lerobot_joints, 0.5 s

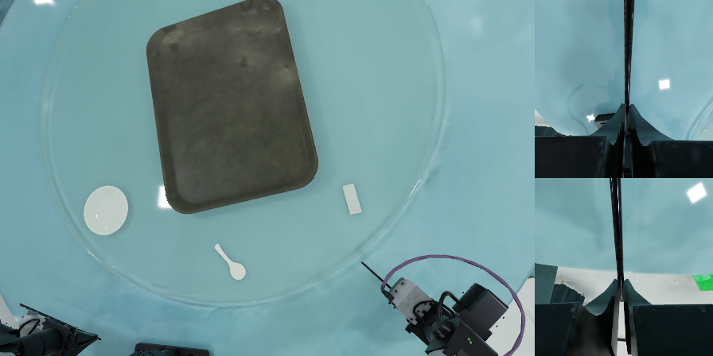R joints -42 80 49 -60 3 -92, 126 -404 36, -6 -2 -100, 76 -65 -3, 5. L joints 75 84 54 -59 0 0, 53 426 43, 0 2 -100, 97 -25 0, 3. Camera 304 -209 909, 17 22 -96, 4 -98 -21
{"right_j1.pos": -42.1, "right_j2.pos": 80.4, "right_j3.pos": 49.1, "right_j4.pos": -60.3, "right_j5.pos": 2.8, "right_j6.pos": -91.8, "right_grip.pos": 6, "left_j1.pos": 75.0, "left_j2.pos": 83.8, "left_j3.pos": 54.0, "left_j4.pos": -59.1, "left_j5.pos": -0.1, "left_j6.pos": -0.4, "left_grip.pos": 4}

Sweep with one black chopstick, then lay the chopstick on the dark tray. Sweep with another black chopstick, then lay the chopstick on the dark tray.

{"right_j1.pos": -39.9, "right_j2.pos": 80.7, "right_j3.pos": 39.7, "right_j4.pos": -48.6, "right_j5.pos": 3.1, "right_j6.pos": -100.9, "right_grip.pos": 0, "left_j1.pos": 84.7, "left_j2.pos": 73.6, "left_j3.pos": 46.6, "left_j4.pos": -63.7, "left_j5.pos": -0.7, "left_j6.pos": 55.0, "left_grip.pos": 0}
